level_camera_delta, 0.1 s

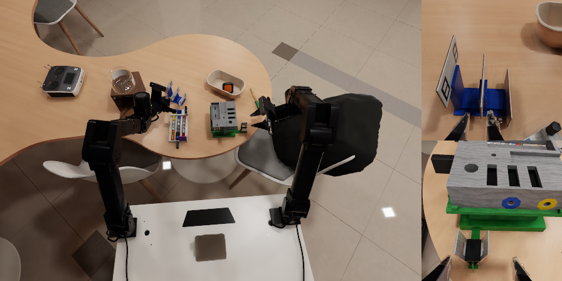R 174 848 544, -87 49 0, -1 -1 100, 48. L -205 846 664, 39 43 82, 90 0 -43, 15. Camera 927, -1 88 47, 100 1 0

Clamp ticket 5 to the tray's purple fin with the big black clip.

R497500491498496503501 L500500500500500500499
